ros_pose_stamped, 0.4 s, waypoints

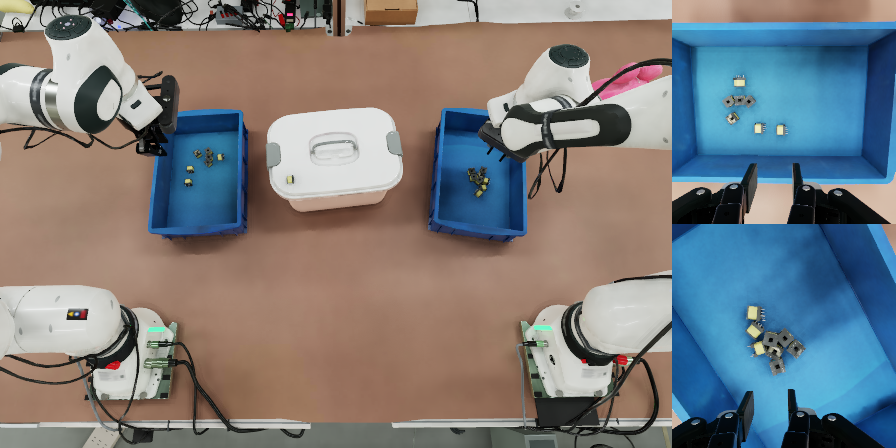R 452 -399 108, 1 0 -100, 61 79 0, 32. L 418 439 212, -1 0 -100, -100 -6 1, 34. Camera -87 23 1040, 35 0 -94, 0 -100 -1
right_pose: {position: {x: 0.4525, y: -0.3993, z: 0.1079}, orientation: {x: 0.323, y: 0.946, z: 0.001, w: 0.003}}
right_gripper: {position: 0.0325}
left_pose: {position: {x: 0.4179, y: 0.4393, z: 0.2120}, orientation: {x: 0.727, y: -0.686, z: -0.002, w: 0.004}}
left_gripper: {position: 0.0336}

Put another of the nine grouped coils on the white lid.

right_pose: {position: {x: 0.4492, y: -0.3944, z: 0.0460}, orientation: {x: 0.311, y: 0.950, z: 0.001, w: 0.002}}
right_gripper: {position: 0.0321}
left_pose: {position: {x: 0.4178, y: 0.4391, z: 0.2122}, orientation: {x: 0.727, y: -0.687, z: -0.002, w: 0.004}}
left_gripper: {position: 0.0335}
